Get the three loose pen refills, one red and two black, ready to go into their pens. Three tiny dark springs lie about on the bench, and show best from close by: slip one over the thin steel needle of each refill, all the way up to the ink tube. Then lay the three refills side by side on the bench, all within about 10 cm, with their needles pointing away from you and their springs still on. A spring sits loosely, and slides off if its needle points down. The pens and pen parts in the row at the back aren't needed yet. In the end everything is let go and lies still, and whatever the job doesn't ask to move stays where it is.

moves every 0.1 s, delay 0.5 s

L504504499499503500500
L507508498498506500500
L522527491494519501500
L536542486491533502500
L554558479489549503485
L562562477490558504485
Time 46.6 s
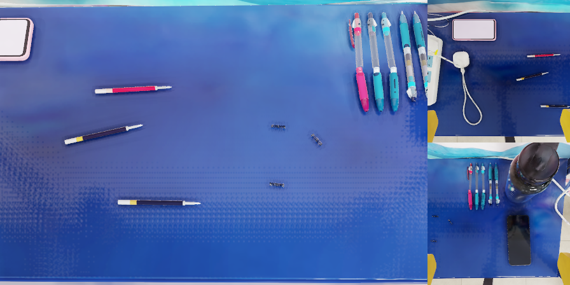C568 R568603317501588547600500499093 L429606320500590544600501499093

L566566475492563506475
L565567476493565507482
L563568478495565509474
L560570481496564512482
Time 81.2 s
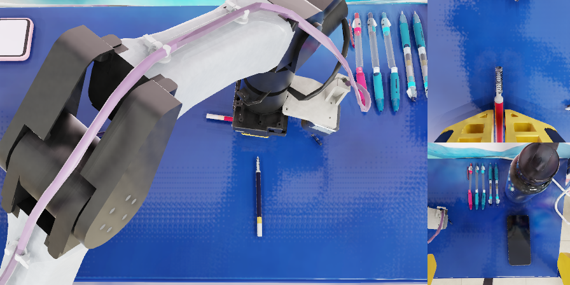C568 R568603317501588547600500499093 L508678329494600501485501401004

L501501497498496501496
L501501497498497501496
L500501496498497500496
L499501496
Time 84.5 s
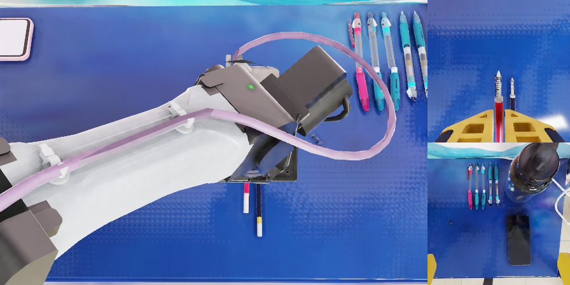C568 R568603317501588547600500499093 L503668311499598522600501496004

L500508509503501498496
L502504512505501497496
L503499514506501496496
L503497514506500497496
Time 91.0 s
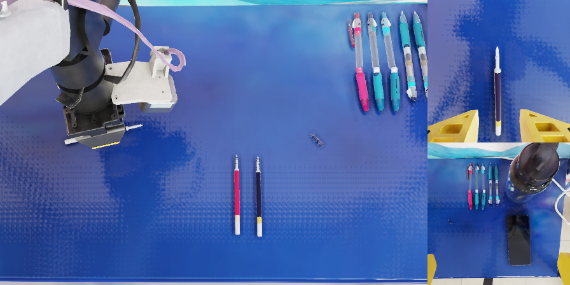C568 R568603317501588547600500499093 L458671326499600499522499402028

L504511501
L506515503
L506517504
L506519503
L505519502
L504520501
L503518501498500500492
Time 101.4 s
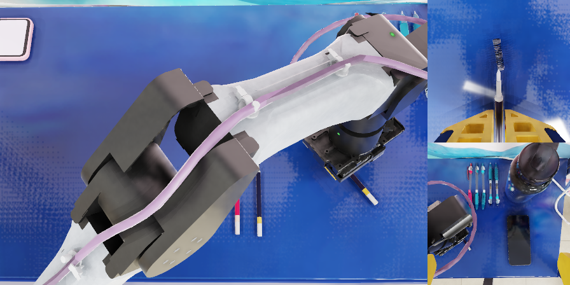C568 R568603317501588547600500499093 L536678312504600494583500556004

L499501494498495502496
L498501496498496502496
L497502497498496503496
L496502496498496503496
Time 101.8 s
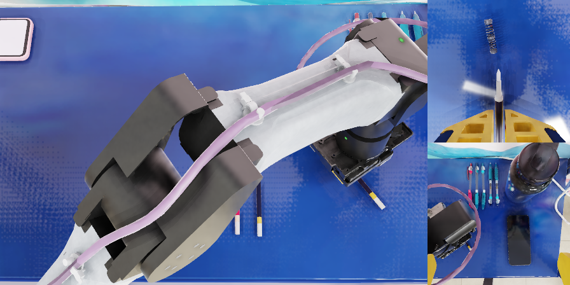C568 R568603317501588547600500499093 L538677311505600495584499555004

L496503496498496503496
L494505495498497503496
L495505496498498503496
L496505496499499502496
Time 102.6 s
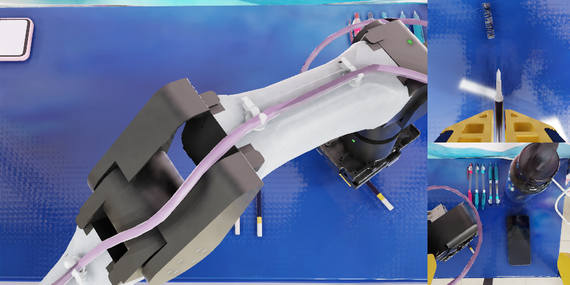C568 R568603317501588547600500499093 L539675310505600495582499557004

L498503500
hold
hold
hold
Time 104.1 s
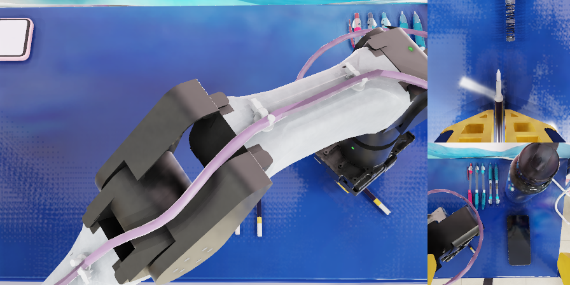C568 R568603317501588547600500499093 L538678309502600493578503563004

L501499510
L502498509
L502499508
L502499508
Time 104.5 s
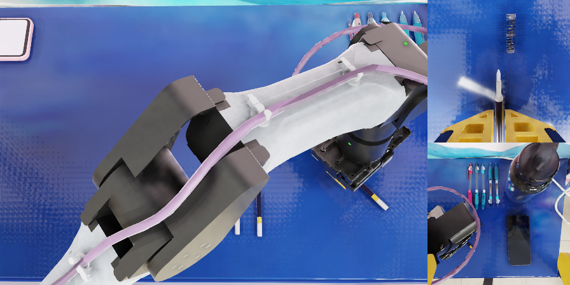C568 R568603317501588547600500499093 L537678310503600493576503565004

L502499508
L502499507
L503499505
L503499502
L503499501
L503499500
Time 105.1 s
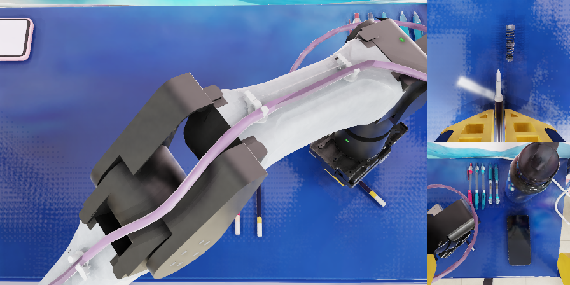C568 R568603317501588547600500499093 L537678311503600493576503565004

L503499500
L502499500
hold
hold
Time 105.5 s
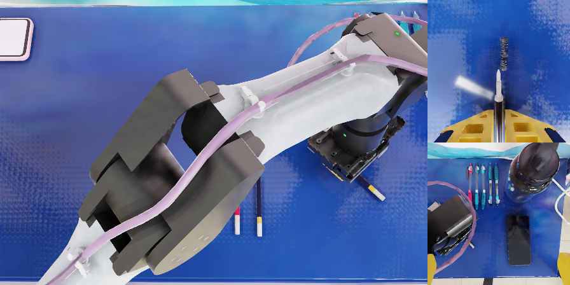C568 R568603317501588547600500499093 L536678313504600493575502566004

hold
hold
hold
L499499500
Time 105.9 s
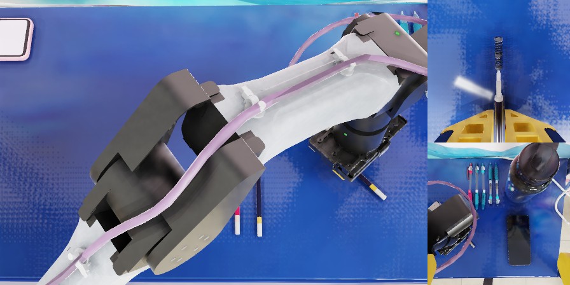C568 R568603317501588547600500499093 L537678313504600494575501566004

L498500502
L499500502
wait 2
L498501501
L497501500
L497501500
L497501500
L497501500
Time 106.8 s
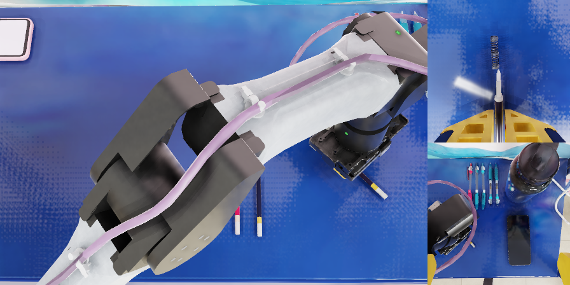C568 R568603317501588547600500499093 L537678313505600494576500565004

L498501500
L498501500
L498501499
L499501499
L499501499
L499501499500498500496
L499500499500496500496
L499500499500496500496
L500499500500496500496
L500499500500496500496
L500499500500497500496
L499500502
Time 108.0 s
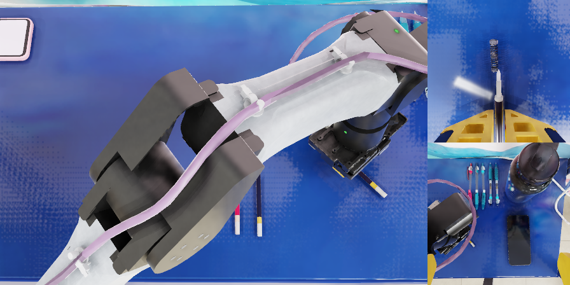C568 R568603317501588547600500499093 L537678314505600494576500566004

L497500503
L496500505
L495500506
L494500507
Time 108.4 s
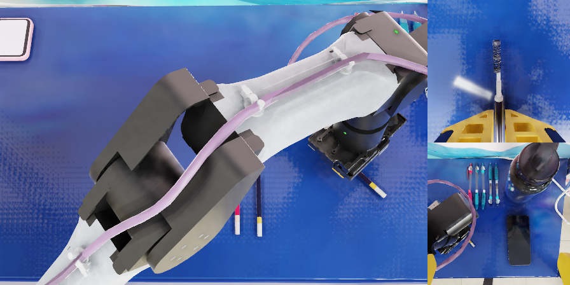C568 R568603317501588547600500499093 L537678314505600494575501566004

L493500508
L491500510
L491501510
L491501509
L492501508
L492501508
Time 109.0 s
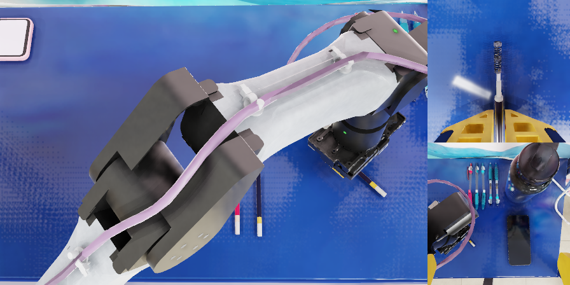C568 R568603317501588547600500499093 L537678314505600494574501567004

L490501509
L491501508
L492501507
L494501505501503501496
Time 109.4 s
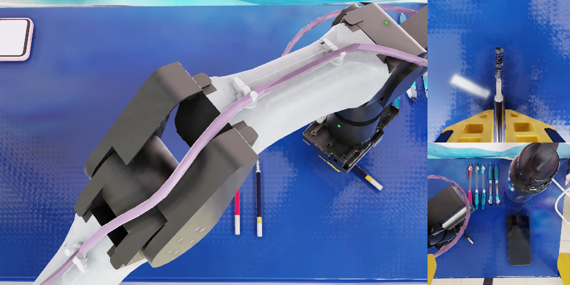C568 R568603317501588547600500499093 L535678316505600493572501569004

L494501504501503501496
L494501504
L494501504
L494501504
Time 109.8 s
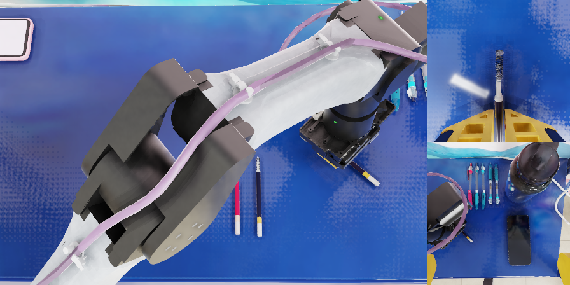C568 R568603317501588547600500499093 L535678317506600493572501569004

L494501504
L495501504
L495501504
L495501504
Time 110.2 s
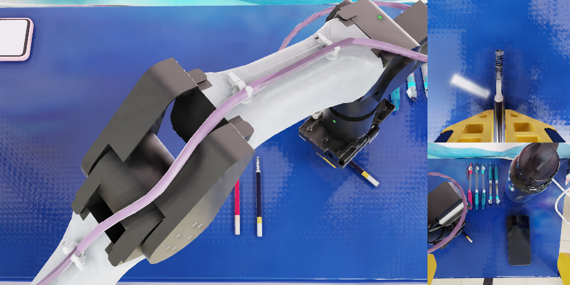C568 R568603317501588547600500499093 L534678317506600493573501569004

L495501503
L496501503
L496501502
L497501501
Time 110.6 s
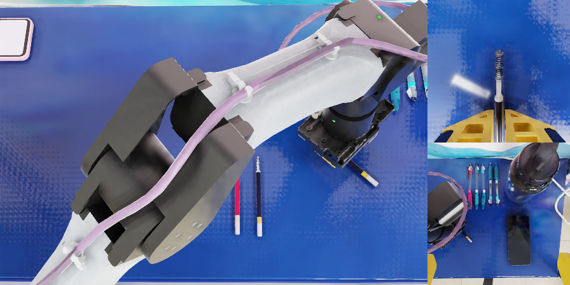C568 R568603317501588547600500499093 L534678317506600493573500568004

L498501500
L498500500
L498501500
hold
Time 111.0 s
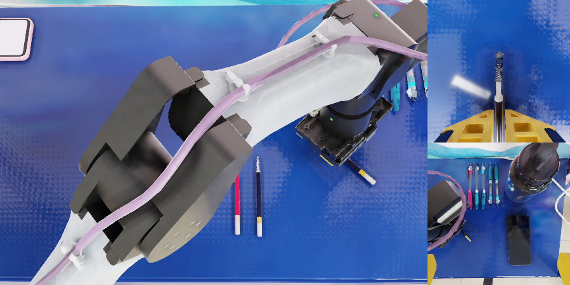C568 R568603317501588547600500499093 L534678318506600493574500568004

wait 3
L498500500
hold
L498501502
L498501503499500499496
L497501504
L496501505
L496501505
L497501504
L497501503
L498501502
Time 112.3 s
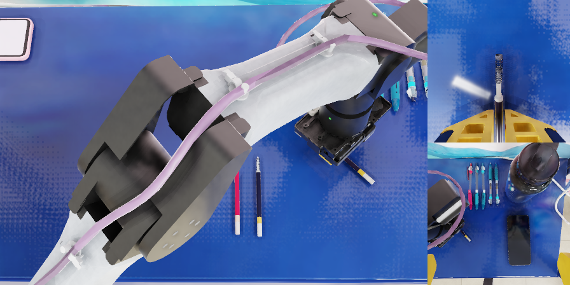C568 R568603317501588547600500499093 L533678318506600494574500567004

hold
hold
hold
hold
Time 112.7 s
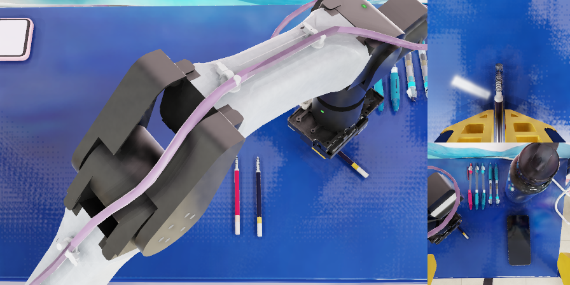C568 R568603317501588547600500499093 L532678320506600493574500568004

L499500501502500502496
L498498502504500504496
L497487503512502510496
L496476503518503516496
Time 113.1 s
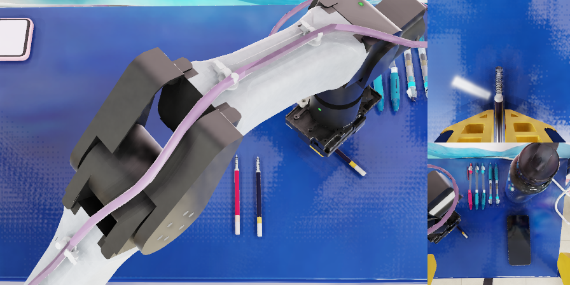C568 R568603317501588547600500499093 L531678321506600493574500567004

L498464498522514517496
L501455493525524517496
L501453488529539515496
L498449486533551513496
L502451490535552506496
L514453498536548498496
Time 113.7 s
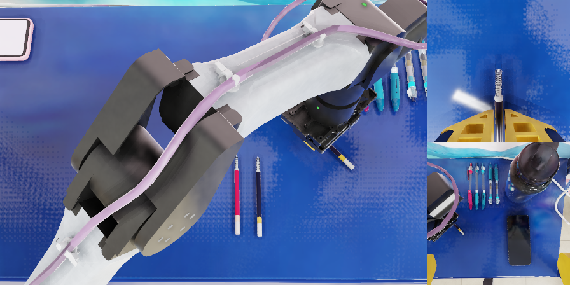C568 R568603317501588547600500499093 L528677324496600504575501566004

L522461503528534493496
L524467502520522491496
L523471501510512490496
L516474496503507490496
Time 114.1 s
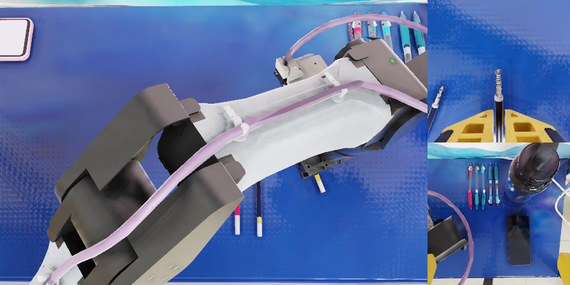C568 R568603317501588547600500499093 L521672317480594530594509534004

L512479491490504490496
L509486486479503491496
L508495482468502491496
L507499479461502492496
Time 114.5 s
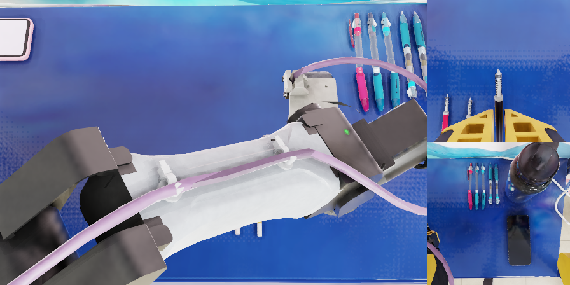C568 R568603317501588547600500499093 L517667315490585552599510503004

L507509475462503494496
L505519469463504496496
L506522469472504497496
L510517474481504495496
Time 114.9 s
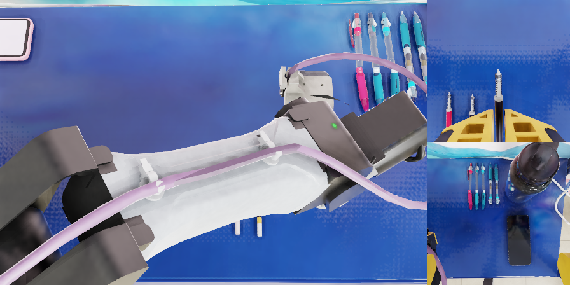C568 R568603317501588547600500499093 L516667314493589544600508501004

L515510482489503493496
L515510486493503494496
L516507491495502494496
L518505494497502493496
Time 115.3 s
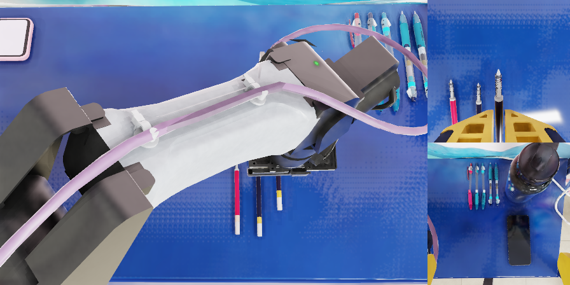C568 R568603317501588547600500499093 L513672312494599514600506501004

L518502494497502493496
L518500494497501493496
L518498494497501494496
L518498494497501494496
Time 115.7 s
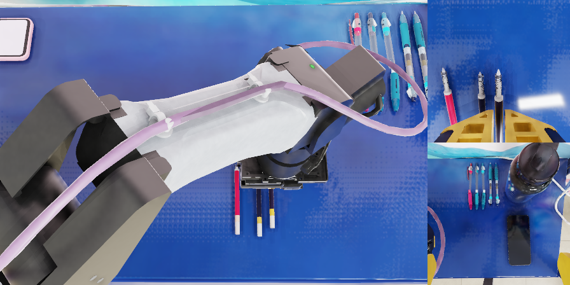C568 R568603317501588547600500499093 L512676308493600504600507500004

L517498494497501494496
L517498494497501494496
L516497495498501494496
L514496498499501495496
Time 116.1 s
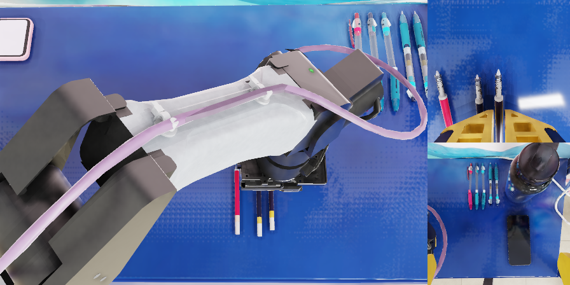C568 R568603317501588547600500499093 L512677308494600504600506499004

L511496500500501496496
L508497500
L504498499
L502499499
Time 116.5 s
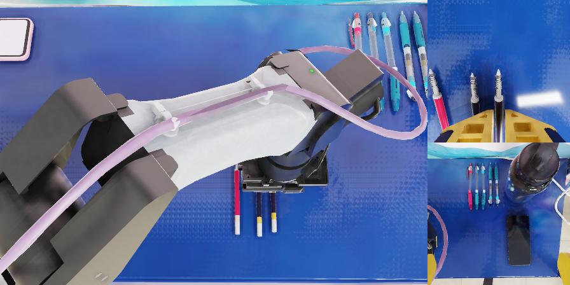C568 R568603317501588547600500499093 L513678307496600502600504499004

hold
hold
hold
hold
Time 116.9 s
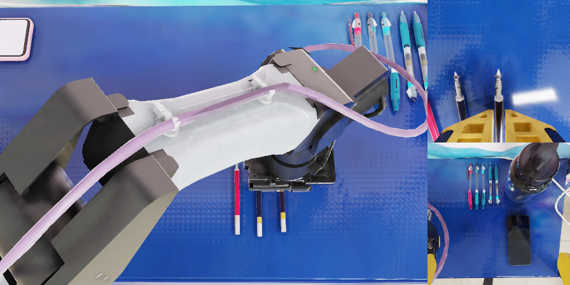C568 R568603317501588547600500499093 L515677307500600502600500499004

L499502501499500501496
L499504501
L498505500498500501496
L497505499
L498503500498500500514
L498502500498500500510
L497501500499500500507
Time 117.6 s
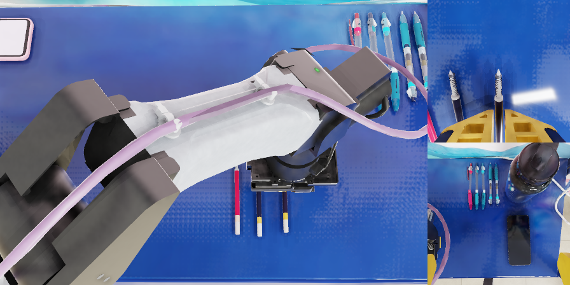C568 R568603317501588547600500499093 L516677307500600502600500498004

L497501501
L497501501
L498501500
L498500499
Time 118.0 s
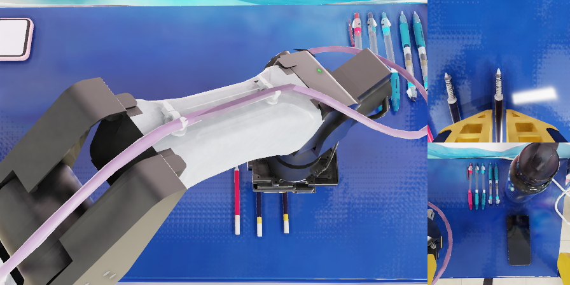C568 R568603317501588547600500499093 L516678307500600501600500498010

L498499500
L498496500
L498493500
L498488500
L498484500
L495462499
L492441497
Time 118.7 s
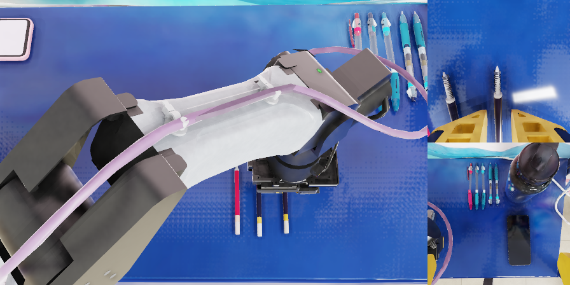C568 R568603317501588547600500499093 L516678307500600500600500498014

L478419492499499501539
L464404487500499500539
L458416484499499501540
L461435484498499503540
L471464486497500505530
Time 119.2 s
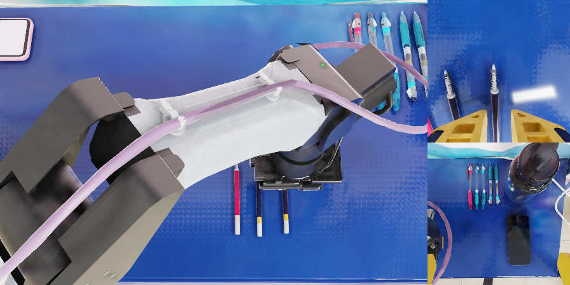C568 R568603317501588547600500499093 L517676307500600500600500497014

L479483488496500505511
L484489491498500503500
L489488494
L490489496
